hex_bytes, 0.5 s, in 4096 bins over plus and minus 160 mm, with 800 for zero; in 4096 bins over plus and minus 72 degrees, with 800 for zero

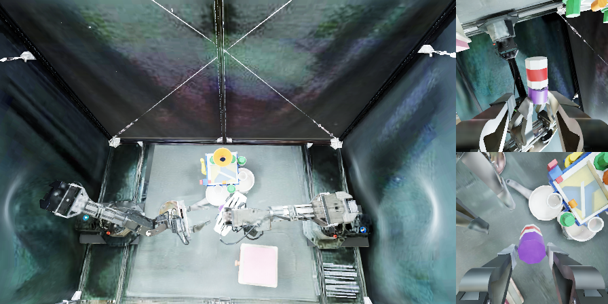R -21 973 203, -17 94 29, 53 -16 83, 35. L -88 1008 190, 96 12 24, -20 -29 94, 40. Camera 1241, -1 91 41, 100 1 0

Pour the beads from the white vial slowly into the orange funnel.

800800800800800800A7085F83B83F7E27EE81D4F5
